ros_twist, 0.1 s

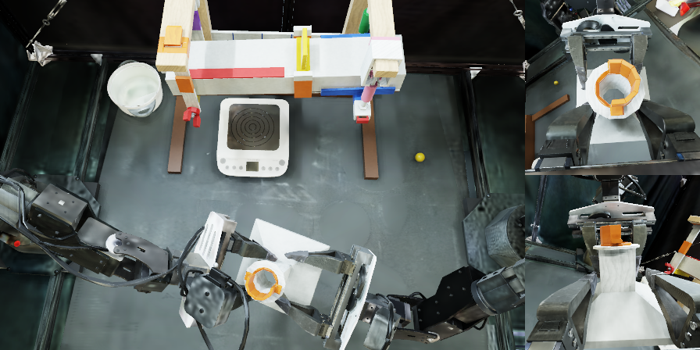R -110 -6 227, 21 96 18, 87 -27 42, 60. L -104 24 223, -2 -85 -53, -87 27 -41, 42. Camera -183 23 836, 36 2 -93, 5 -100 0

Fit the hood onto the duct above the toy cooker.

right_twist: {linear: {x: 0.000, y: 0.000, z: 0.000}, angular: {x: 0.00, y: 0.00, z: 0.00}}
right_gripper: {position: 0.057}
left_twist: {linear: {x: 0.000, y: 0.000, z: 0.000}, angular: {x: 0.00, y: 0.00, z: 0.00}}
left_gripper: {position: 0.029}
